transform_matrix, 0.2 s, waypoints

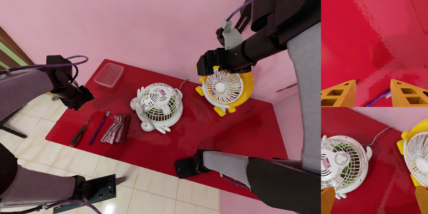R 280 -277 308, 48 1 -88, 0 -100 -1, 93. L 363 232 77, 26 -2 -97, 51 -85 15, 36. Camera 25 -7 568, 46 -19 -87, -20 -97 10
right matrix: 0.877 0.000 0.481 0.280 -0.006 -1.000 0.011 -0.277 0.481 -0.013 -0.877 0.308; gripper: 0.093
left matrix: 0.823 0.507 0.257 0.363 0.528 -0.849 -0.016 0.232 0.210 0.149 -0.966 0.077; gripper: 0.036

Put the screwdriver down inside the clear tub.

left matrix: 0.954 0.107 0.279 0.308 0.132 -0.988 -0.075 0.250 0.268 0.109 -0.957 0.096; gripper: 0.037
